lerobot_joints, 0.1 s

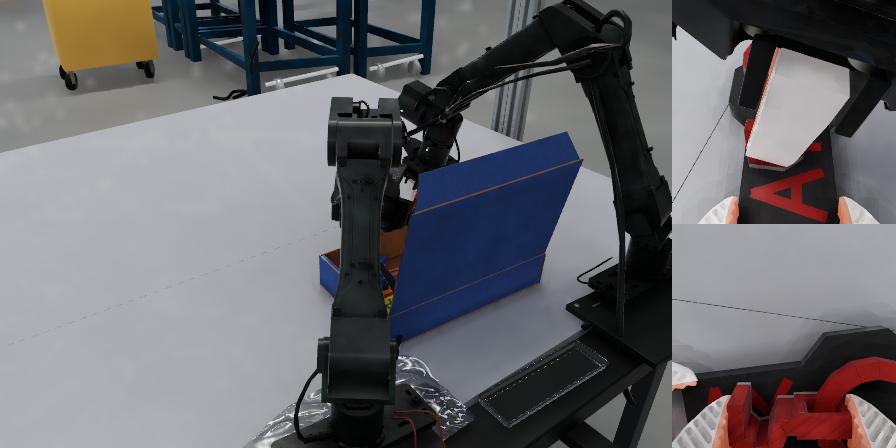R joints 17 118 78 -34 0 7, 422 -168 36, 27 7 -96, 16 -99 -3, 44. L joints -33 139 75 34 33 17, 405 -121 16, 27 -87 -42, -96 -29 -1, 39. Camera -404 589 625, 71 -48 -51, -56 -83 0
{"right_j1.pos": 17.1, "right_j2.pos": 117.7, "right_j3.pos": 78.5, "right_j4.pos": -34.1, "right_j5.pos": 0.0, "right_j6.pos": 7.1, "right_grip.pos": 49, "left_j1.pos": -32.9, "left_j2.pos": 138.6, "left_j3.pos": 75.3, "left_j4.pos": 34.5, "left_j5.pos": 33.4, "left_j6.pos": 16.8, "left_grip.pos": 44}

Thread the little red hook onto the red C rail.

{"right_j1.pos": 16.0, "right_j2.pos": 115.6, "right_j3.pos": 75.3, "right_j4.pos": -33.6, "right_j5.pos": -1.2, "right_j6.pos": 8.7, "right_grip.pos": 43, "left_j1.pos": -33.0, "left_j2.pos": 138.4, "left_j3.pos": 75.0, "left_j4.pos": 35.0, "left_j5.pos": 32.2, "left_j6.pos": 16.2, "left_grip.pos": 32}
